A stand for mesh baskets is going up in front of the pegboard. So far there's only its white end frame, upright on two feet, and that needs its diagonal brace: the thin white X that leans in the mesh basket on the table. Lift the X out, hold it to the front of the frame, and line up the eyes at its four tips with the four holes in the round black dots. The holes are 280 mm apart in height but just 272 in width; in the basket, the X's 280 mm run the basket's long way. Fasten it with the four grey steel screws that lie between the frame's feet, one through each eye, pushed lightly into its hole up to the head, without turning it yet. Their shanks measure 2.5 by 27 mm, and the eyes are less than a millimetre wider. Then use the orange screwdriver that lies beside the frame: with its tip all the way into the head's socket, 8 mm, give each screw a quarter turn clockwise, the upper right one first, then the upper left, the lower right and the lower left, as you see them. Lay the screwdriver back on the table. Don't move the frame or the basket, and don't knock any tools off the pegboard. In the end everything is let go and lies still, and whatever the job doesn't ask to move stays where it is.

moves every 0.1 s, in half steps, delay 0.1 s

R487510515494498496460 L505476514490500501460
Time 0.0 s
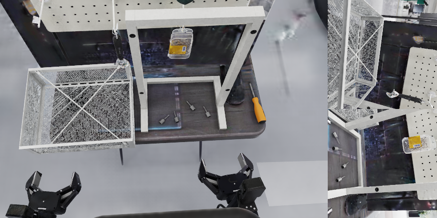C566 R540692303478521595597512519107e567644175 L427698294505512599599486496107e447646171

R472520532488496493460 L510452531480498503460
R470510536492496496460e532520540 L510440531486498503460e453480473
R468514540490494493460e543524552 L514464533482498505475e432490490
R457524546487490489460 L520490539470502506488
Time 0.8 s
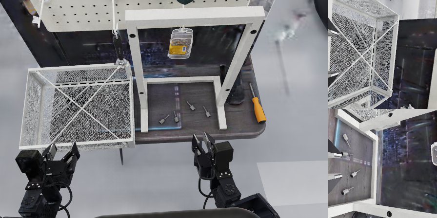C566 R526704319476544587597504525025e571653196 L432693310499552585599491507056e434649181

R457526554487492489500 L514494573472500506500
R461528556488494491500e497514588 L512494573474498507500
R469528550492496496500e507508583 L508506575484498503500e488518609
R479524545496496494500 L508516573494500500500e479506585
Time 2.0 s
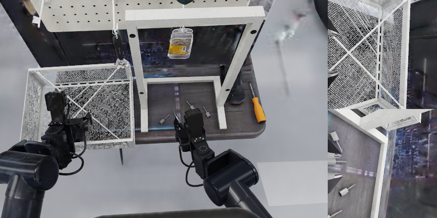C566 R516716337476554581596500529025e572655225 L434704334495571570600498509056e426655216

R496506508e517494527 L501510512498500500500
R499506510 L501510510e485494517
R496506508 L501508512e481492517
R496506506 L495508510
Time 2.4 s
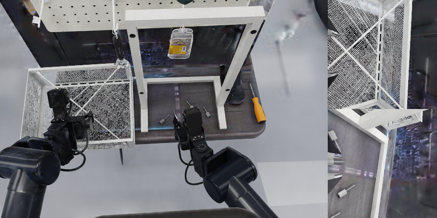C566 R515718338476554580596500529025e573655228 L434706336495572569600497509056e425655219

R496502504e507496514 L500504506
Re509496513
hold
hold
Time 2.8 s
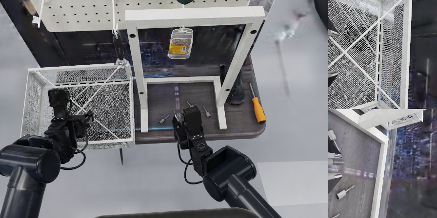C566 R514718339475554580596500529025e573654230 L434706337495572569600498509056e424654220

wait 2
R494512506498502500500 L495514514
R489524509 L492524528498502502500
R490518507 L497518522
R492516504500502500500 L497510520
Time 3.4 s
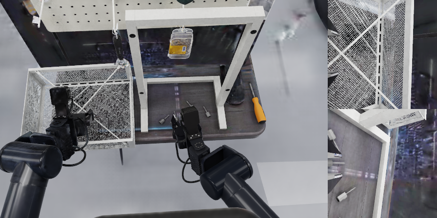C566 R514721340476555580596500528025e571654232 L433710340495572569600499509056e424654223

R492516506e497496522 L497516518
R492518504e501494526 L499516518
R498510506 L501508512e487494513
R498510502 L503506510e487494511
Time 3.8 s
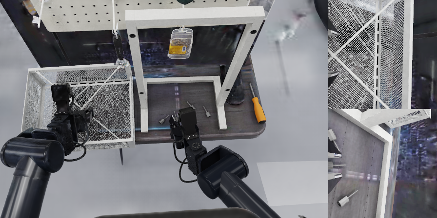C566 R512724341477555581596500527025e570654235 L433713344496572569600498509056e424653227

R498510502 L495510510
R498512500 L499510510
R496506502e505494516 L502508508
R496506500e507494518 L504506506
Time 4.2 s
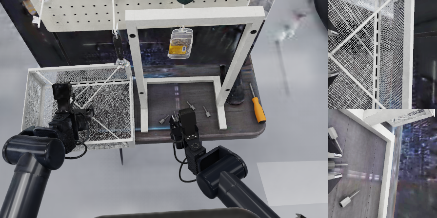C566 R512726341477555581596501527025e569654236 L432714345495572569600499509056e423652229

R500506502 L504506506
R502506500 L504504504
hold
R500502498500502500476 L502500500500502498460
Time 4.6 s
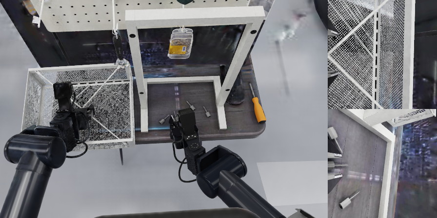C566 R512727342477554581596500527025e570653238 L432715346495572569600499509056e423652230

R500502498500502500476 L502500500500502498460
R498504498498500500487 L500500500500500500460
R500504498498500500488 L500500500500500500466
R500502498500500500488 L500500500500500500466
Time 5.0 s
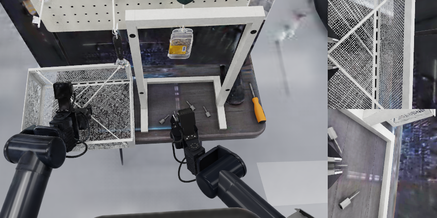C566 R512727342477554581596500527013e570653238 L432715346496572569600498508035e423652230

R500502496 L500500500500500500466
R500502496
hold
hold
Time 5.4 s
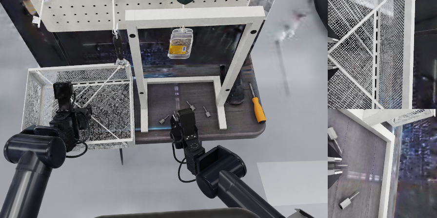C566 R512727342477554581596500527013e570653238 L432715346496572569600498508035e423652230

hold
R503484490 L500488506
R505466480 L497476512
R509452478 L497446516
R513450477 L495424520
R519458475 L493414518506500500490
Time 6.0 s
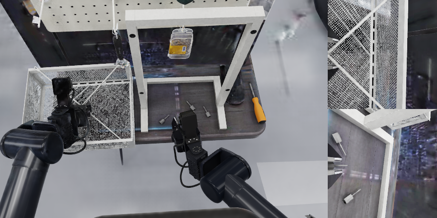C566 R514720336478555580596500527013e577653233 L433707348496573568600499508035e422651231

R521466475502502504490 L493416514506500500490
R521470477 L491422510
R515480487e529492492 L494444508
R522482493500502504490e528490494 L493442510
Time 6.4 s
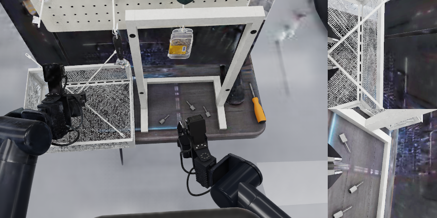C566 R518715331478555581597502526013e585652228 L432693349496572569600499508035e421650234

R532480496500502506490 L496434506
R540480496502502506490 L495416512506498500490
R528486500 L495440510506498500490e487490511
R530486500502502506490 L482450499504502500490e472486504
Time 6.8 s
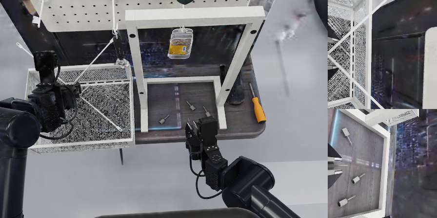C566 R525713329477555580597504525013e591650225 L432681350496571570600498508035e420649236

R538482498501502510490 L461446488
R548484499500504508490 L453436489504502504490
R546484499500504508490 L447448481504502504490
R544482500502502508490 L444460469502504506490
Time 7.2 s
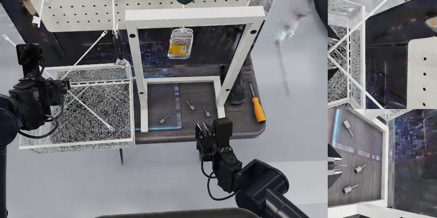C566 R532712328475554580597510523013e596648223 L425673347496571570600500506035e415647236

R546484499502502508490 L440468461500504506490e430472464
R528486502 L459480474e440472471
R540486500502504506490 L466486462507512510490
R556480497499504510490 L485484443513526511490
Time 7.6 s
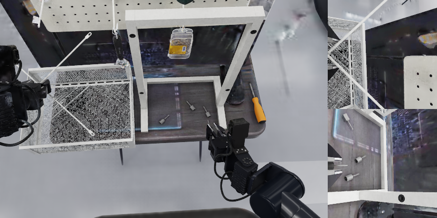C566 R540709326473553580596516522013e602644219 L417666341498568573600503500035e402640227

R572480496499504510490 L490492425513530515490
R568474498501504512490e532476472 L500498420513530515490
R542484500502504506490e515488479 L505508444505518510490
R542478500502504506490 L513508447503520510490
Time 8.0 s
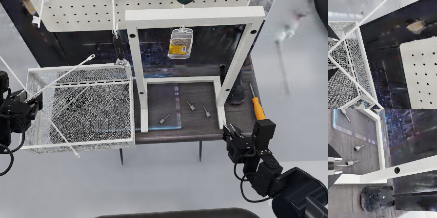C566 R552707325472552580596523519013e608640215 L416663329506561579598512483035e391633210

R552466499499504512490 L525488443513528511490
R562454501499506512490 L533490444515532513490
R554448503501506512490 L543496452513532513490
R544440504501506514490 L552490471515530515490
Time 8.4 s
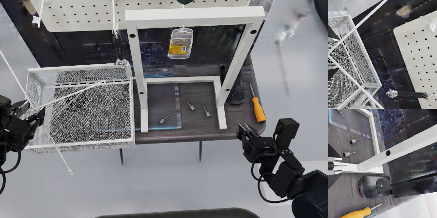C566 R563700324470551581594532515013e615633212 L423660320520552583590524464035e386624197

R540436504501506514490 L559482487517528515490
R528432508501504514490 L566480504517528513490
R520434509499504512490 L567478514517526513490
R512450509502502506490 L549480515514518509490
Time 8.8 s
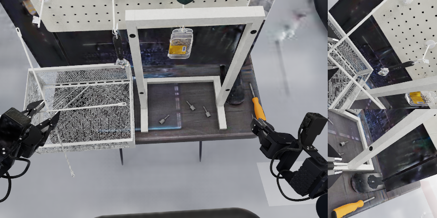C566 R569689324468549581591541511013e621626210 L433656320529544585580537453035e383620196

R510450507502502506490 L547476519514518509490
R510442507499504512490 L557472523517522511490
R510448509502502508490e510484493 L547476519514518509490
R508448506502504506490e509484490 L547478519514518509490
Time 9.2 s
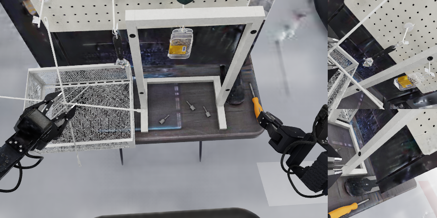C566 R571680325467548581588547508013e624620209 L444651323538538585570548447035e382619203

R508438506501506512490 L559474521519524511490
R508448508502502508490 L549478519516518509490
R504450508502502506490 L549480517516514509490
R500440506502502508490 L561476517519516511490
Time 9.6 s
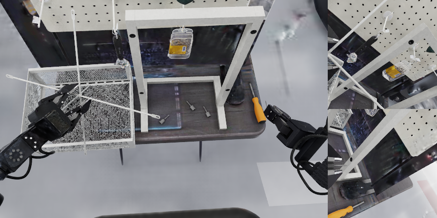C566 R572669326466547582585553505013e627616208 L455647327547531583558560445035e382621211

R500448506502502506490 L555480513516514509490
R498452506 L555480513518508509490
R496446506502502504490 L565482512523504511490
R496444508 L568482508522504507490
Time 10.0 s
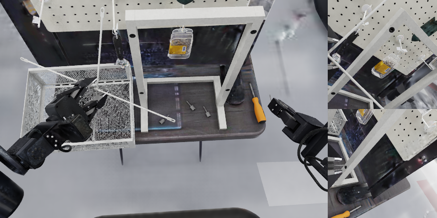C566 R572659326465545582582557504013e628613207 L466645330550523584548573451035e387627217

R494448506 L572484506522504507490
R488444505 L572486506525502511490e545548527
R488446505 L570488504522502509490e545544525
R486446505 L570494506520502509490
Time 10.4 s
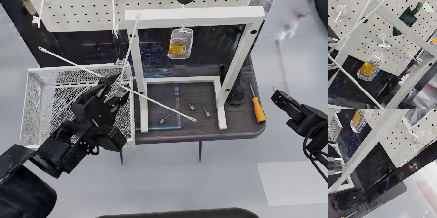C566 R570650327465545582582557503013e629610207 L480642331550513586541583463035e394635222

R484444505 L572494510523502511490
R484448505 L566496508522504509490
R484444505 L563502514519500511490
R480438505 L565510520519496515490
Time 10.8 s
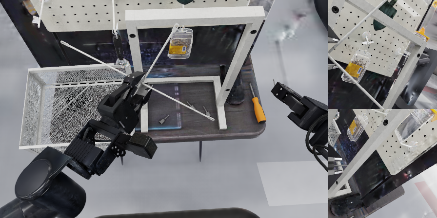C566 R567642327465546582582557503013e630608209 L493642333549504587533592478035e403642228

R482446507 L557510515513496511490
R479448509 L551518521509490515490
R475446511 L552526531509484521490
R477448513 L553524523505488516490
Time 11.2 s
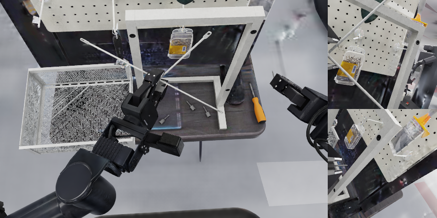C566 R563632328465546582582557503013e631606213 L503647338541502591522597488035e415647235

R475460519 L549526527505488514490
R473468523e508476544 L542532532507486516490
R473472521e506474542 L542532528505488516490
R483480513 L527516516504494508490
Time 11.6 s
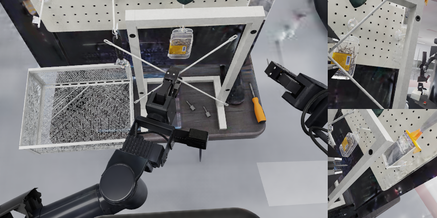C566 R558626331465545582582557504013e633601220 L511653344532502595511599494035e428650241

R487486515 L521512513502494506490
R485490519 L517514517504492508490
R485490517 L523514513504494508490
R489490513 L517510513504494506490
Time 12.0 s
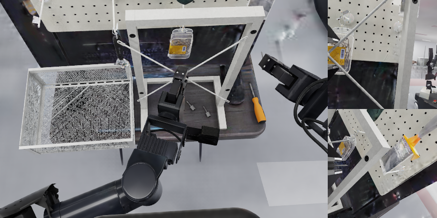C566 R555625334465545582582557504013e634595226 L515657347528502596506600496035e436650244

R491490512 L513508511502496506490
R491488512 L512506509502496504490
R491490512 L510506509502496504490
R491488512 L512504507
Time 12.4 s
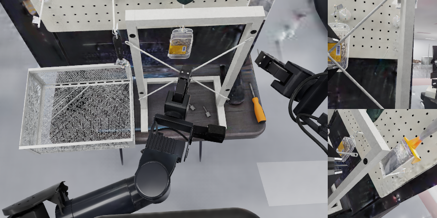C566 R554625336465545582582556504013e633595229 L517659349525502597502600497035e441650246

R493488512 L510504509502496504490
R495490510 L506502506
R498492506 L506500502e501494512
R500492502 Le497494512
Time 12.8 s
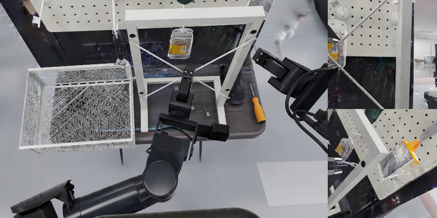C566 R553625337465545582582557504013e632599230 L518660349523502597500600498035e443650246

R500492502 L500494502
R500492502 L498496502
R500494502
R500496502
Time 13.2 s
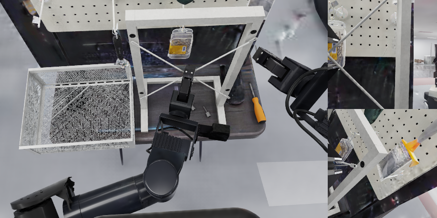C566 R553624337465545582582557504013e632599231 L519660350523502597500600498035e443649248

hold
hold
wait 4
R500500506 L500500502
R499500512 L498498506
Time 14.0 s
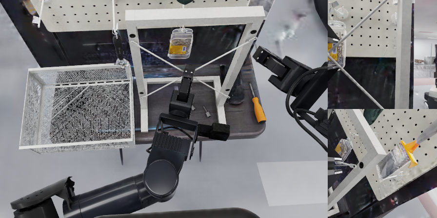C566 R553624337465544582582557504013e632599231 L519660350523502597500600498035e443649248

R499500514 L497498510
R499500514 L497498512502498500490
R499500510 L498500508
R501500510500500502490 L500498506
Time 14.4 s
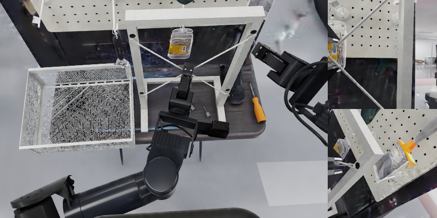C566 R552624340465544582582557504013e631603233 L518659351522501597500600499035e443648249

R501500512 L498498508e499490516
R500502508 L498498508e497490518
L500494504
hold
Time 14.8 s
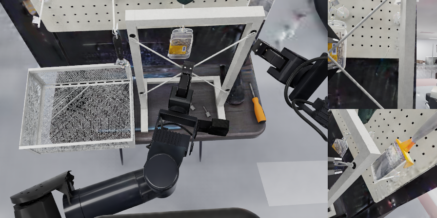C566 R553624342464544582582558504013e630604234 L518659353522501598500600499035e443648251

hold
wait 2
R500498506
R499496510
R499496512
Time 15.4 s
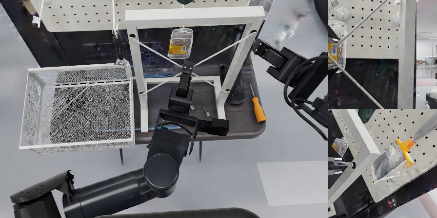C566 R553623343465544582582557504013e630605234 L518659352522501598500600499035e443647251

R499500510
R500500508
R500500508
R500498506
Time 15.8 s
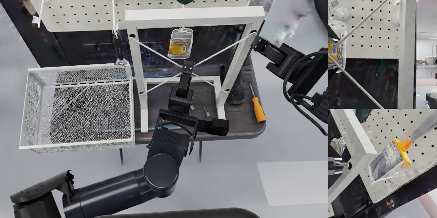C566 R552623345465544582582558504013e629607235 L518659352522501598500600499035e443647251

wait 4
R500502500 L502502500
R500502500
R500502502
R500502504
R500500508
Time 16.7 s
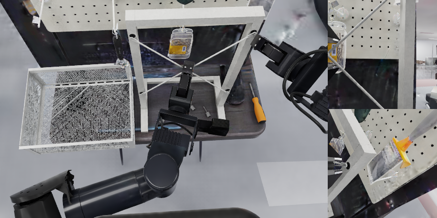C566 R552624345465544582582558504013e628607236 L518659353522501598500600499035e443647251

R502500508
R502500504
Le501494510
Le499494510
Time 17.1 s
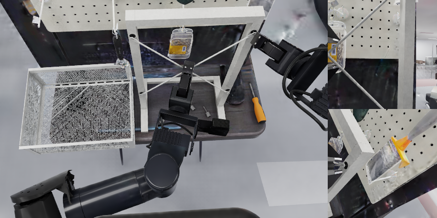C566 R553624346465544582582558504013e628608237 L518659352522501598501600499035e443647251

hold
hold
hold
hold
R500500508 L500500500500498502490
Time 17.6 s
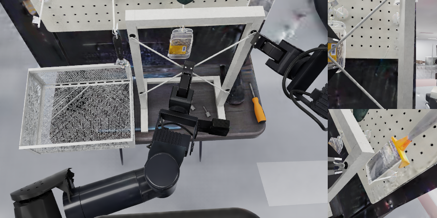C566 R553624346465544582582558504013e628608237 L518659352522501598500600499035e443647252

R499500514 L500500502
R499500510
R499500510
R499500514
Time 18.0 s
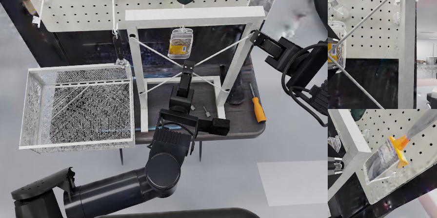C566 R552624348464544582582558504013e627609238 L518659353521501598500600499035e443647252

R499500512
R498500508
R498500506
R500500506 Le499492512
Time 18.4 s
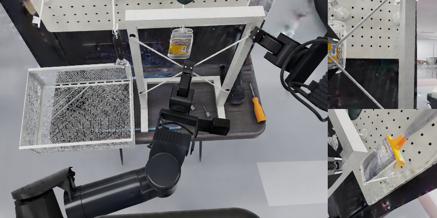C566 R552624350465544582582558504013e626611240 L518659353521501598500600499035e443646252

R500500506 Le499492512
hold
hold
hold
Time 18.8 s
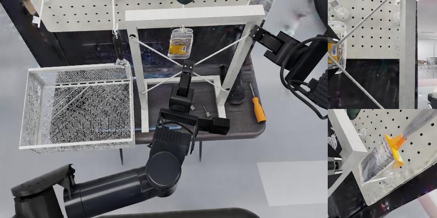C566 R552624351465544582582557504013e625611241 L518659353521501598499600499035e443646253

hold
R500500500 L502502498500498498490
R500500498 L500500500
R500500498498500500514
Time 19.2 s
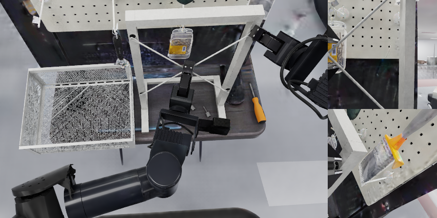C566 R552624351465544582582557504013e625611241 L518659353521501598500600499035e444646253

R500500498498500500510
R500498500500500500507
hold
hold
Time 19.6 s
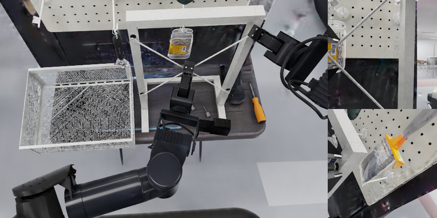C566 R552624351465545582582558504022e626610240 L518659353521501598500600499035e444646253

hold
R501500482
R502500464
R509514446
R516526437
R523552453
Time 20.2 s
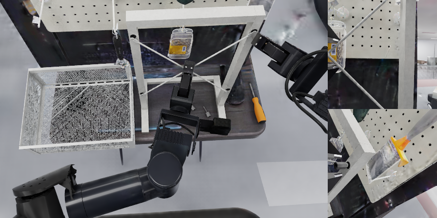C566 R554624344465543583581558504022e629605234 L518659353521501598500600499035e444646253

R528568472
R535574480 Le497492512
R533574484 Le497492512
R529578486
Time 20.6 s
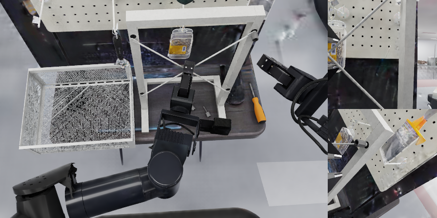C566 R559635338464543583581558505022e633597228 L518659353520501598501600499035e444645254

R527576485
R523576487500494492500
R517578487503486484500
R513572489503486486500
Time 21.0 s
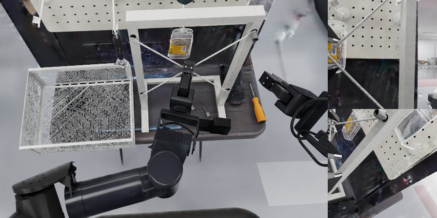C566 R565652335462544581585552511022e633600225 L518659353520501598500600499035e444645255

R510568493503486486500
R508572494505484484500
R506570496505484484500
R504572494503486484500
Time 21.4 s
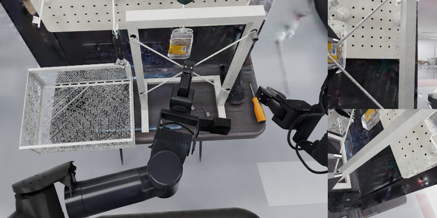C566 R566666334458546578588541523022e631607224 L518659353520501598500600499035e443645255

R504572494505484484500 Le497492510
R504572494505484484500 Le497492512
R502574496505486482500
R496572496505484482500
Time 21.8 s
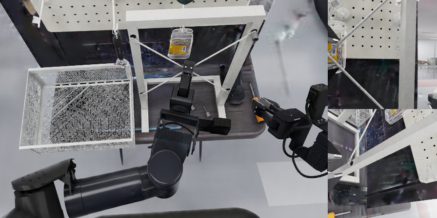C566 R567680333455548576589528535022e627615224 L518659353520501598500600499035e443644256

R492566496503484486500
R484564499503486486500
R474566501505486486500
R468562500505488488500
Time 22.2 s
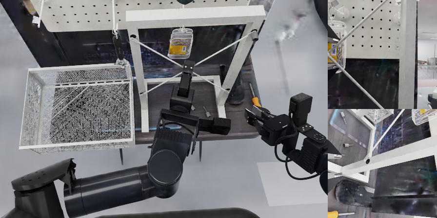C566 R563694332452550572587516547022e622623226 L518659353520501598500600499035e443644256

R462554504503490488500
R452550505503488488500
R448550505505488488500
R445548509505488490500
